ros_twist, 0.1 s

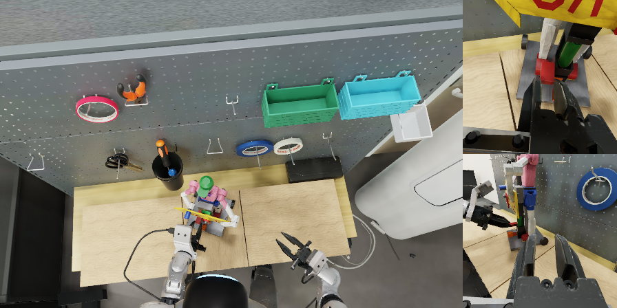R 229 -152 202, 58 81 7, 81 -58 -2, 21. L 265 108 101, 86 -18 -48, -21 -98 -2, 17. Camera 75 -10 1257, 36 2 -93, 8 -100 1

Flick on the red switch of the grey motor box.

right_twist: {linear: {x: -0.001, y: 0.004, z: -0.001}, angular: {x: 0.00, y: 0.00, z: 0.00}}
right_gripper: {position: 0.021}
left_twist: {linear: {x: 0.000, y: 0.000, z: 0.000}, angular: {x: 0.00, y: 0.00, z: 0.00}}
left_gripper: {position: 0.000}
